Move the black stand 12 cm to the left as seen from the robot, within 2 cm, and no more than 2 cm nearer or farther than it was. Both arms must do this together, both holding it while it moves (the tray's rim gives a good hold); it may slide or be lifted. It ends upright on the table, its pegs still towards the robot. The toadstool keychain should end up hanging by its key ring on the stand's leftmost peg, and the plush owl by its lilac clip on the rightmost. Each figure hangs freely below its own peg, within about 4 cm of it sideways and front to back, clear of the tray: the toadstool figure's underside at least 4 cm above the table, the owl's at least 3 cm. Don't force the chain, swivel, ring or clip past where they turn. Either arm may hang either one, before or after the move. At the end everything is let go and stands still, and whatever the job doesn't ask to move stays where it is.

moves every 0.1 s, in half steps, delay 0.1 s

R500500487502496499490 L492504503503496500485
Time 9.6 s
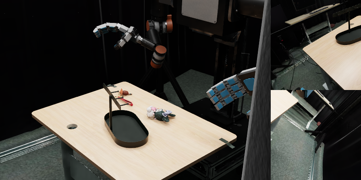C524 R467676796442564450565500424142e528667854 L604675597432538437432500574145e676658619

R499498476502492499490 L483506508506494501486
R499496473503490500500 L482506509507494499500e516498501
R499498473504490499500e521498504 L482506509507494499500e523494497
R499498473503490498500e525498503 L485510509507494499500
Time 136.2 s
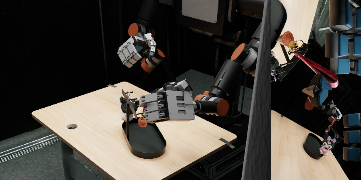C524 R514665713538547420590499543046e503667829 L514659578437551558438513422000e612633629

L496500498500496500500
L496502498
Le501492492
hold
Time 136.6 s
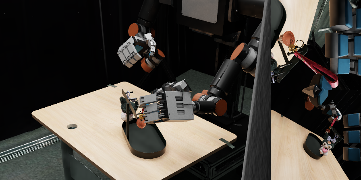C524 R514665713538547420590499543046e503667829 L514659578436551557440513421000e612632629

hold
hold
hold
hold
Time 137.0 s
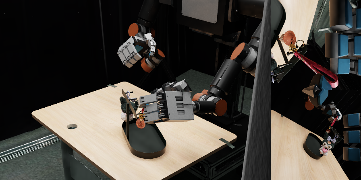C524 R514665713538547420590499543046e503667829 L514659578436551557440513421000e612632629

hold
hold
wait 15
L503504498507496502500
L505510494512494506500
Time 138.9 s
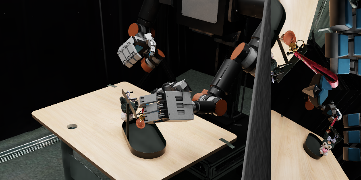C524 R514665713538547420590499543047e503667829 L514659578435550557440514421000e612632629

L503510498508496504500e503496490
L504500495510496503500e498502504
L504510495512494503500
L500510500507496502500e505492484
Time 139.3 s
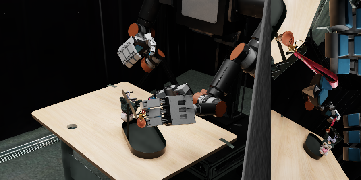C524 R514665713538547420590499543047e503667829 L515661576431544558443518420000e612633629

L504504495508496504500
L505506496508498504500
L505506496508498504500
L502506496507496502500
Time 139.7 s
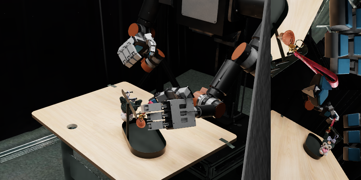C524 R514665713538547420590499543047e503667829 L515662576429538559445522420000e612631627

L502506496507496502500
L502506499506498501500
L502504499504498502500
L502504499504498502500
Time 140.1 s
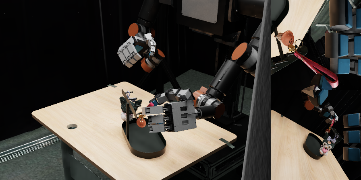C524 R514665713538547420590499543047e503667829 L516663575427535559446525419000e613631627

L502506499506498501500
L502506499504498502500
hold
L502502499503500500500
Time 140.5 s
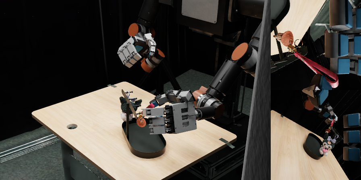C524 R514665713538547420590499543047e503667829 L516664575426532559447526419000e613632626

L503504498504498502500
L502506499504498502500
L502506499506498501500
L503504498506498501500
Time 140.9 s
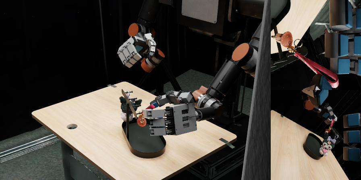C524 R514665713538547420590499543047e503667829 L517665574425530559448528419000e613632626

L502504499504498502500
hold
hold
hold
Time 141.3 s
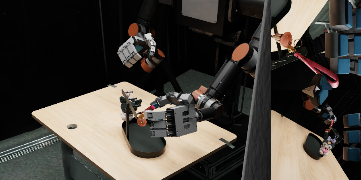C524 R514665713538547420590499543047e503667829 L517665574424528559449530419000e613632626

hold
hold
hold
L502500499500500500514
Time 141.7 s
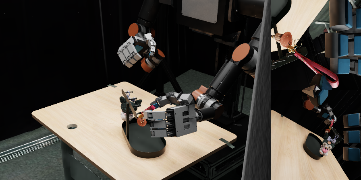C524 R514665713538547420590499543047e503667829 L517665574424528559449530420000e613632626

L502500499500500500514
L503500498500500500530
L505498496500500500523
L512496493500500500519
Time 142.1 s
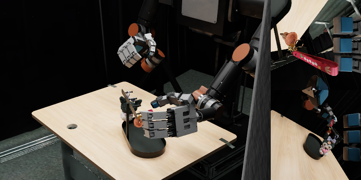C524 R514665713538547420590499543047e503667829 L517665574424528559449530420028e614631625

L520494490502500499511
L524492489500500497505e523462444
L517494489
L515496493
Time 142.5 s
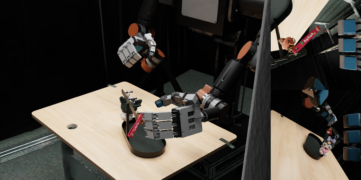C524 R514665713538547420590499543047e503667829 L521664572424527559449530420041e616627619

L521494491
L526492488
L524492489
L525494496500498500500
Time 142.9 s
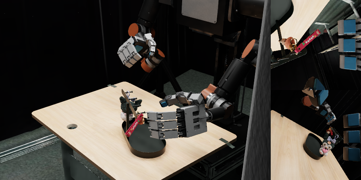C524 R514665713538547420590499543047e503667829 L526663570424528559449530420041e619624614

L527496502
L527496502500496500500
L527498502
L522498503
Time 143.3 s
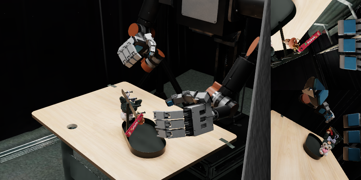C524 R514665713538547420590499543047e503667829 L531662570423528557451530419042e622620609

L524498504500496500500
L525498509
L523500510500498500500
L522500508500496500500
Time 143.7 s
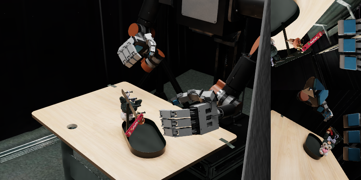C524 R514665713538547420590499543047e503667829 L536662572421527556452530417042e624617607

L519500508
L518500507e517498487
L514500505500498500500e517500487
L512500503
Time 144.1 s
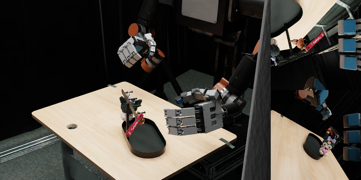C524 R514665713538547420590499543047e503667829 L540662574421528554454530417042e626616605

L512500503
L512500503500498500500
L511500504
L509500505
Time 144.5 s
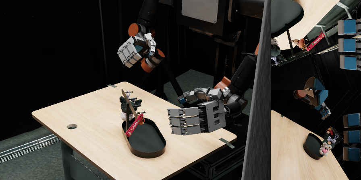C524 R514665713538547420590499543047e503667829 L543662575420527553455530416042e627616604

L510500503500498500500
L508500501
L507500502
L507500502
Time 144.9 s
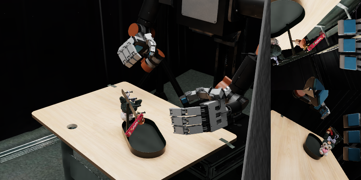C524 R514665713538547420590499543047e503667829 L544662576419527552455530416042e628615603

L507500502e512502493
L506500501500498500500e514504492
L506500501
L504500502
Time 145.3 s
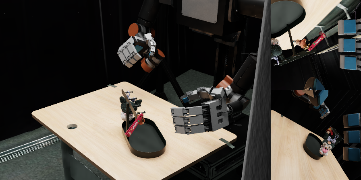C524 R514665713538547420590499543047e503667829 L545662576419527552456530415042e630616602

L506500501
L506500501
L504500502
L504500502
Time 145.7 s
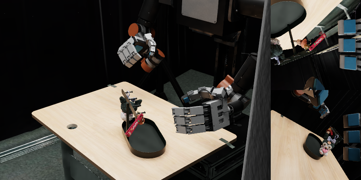C524 R514665713538547420590499543047e503667829 L546662577419527552456530415042e630616602

L506500501500498500500
L506500501
L504500502
L503500500
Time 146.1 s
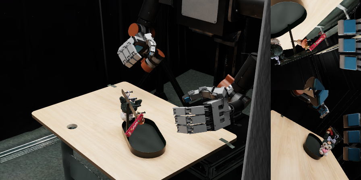C524 R514665713538547420590499543047e503667829 L547662577418527551457530415042e630615602

hold
hold
hold
hold
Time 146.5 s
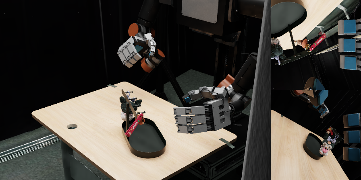C524 R514665713538547420590499543047e503667829 L547662577418527551457530415042e630615601

hold
hold
hold
hold
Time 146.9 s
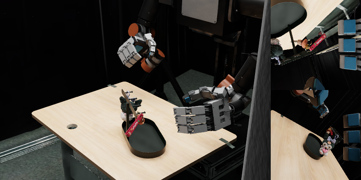C524 R514665713538547420590499543047e503667829 L547662577418527551457530415042e630615601

hold
hold
hold
hold
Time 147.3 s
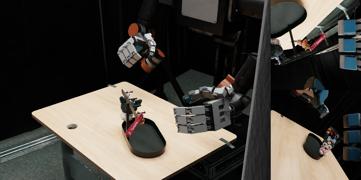C524 R514665713538547420590499543047e503667829 L547662577418527551457530415042e630615601

done
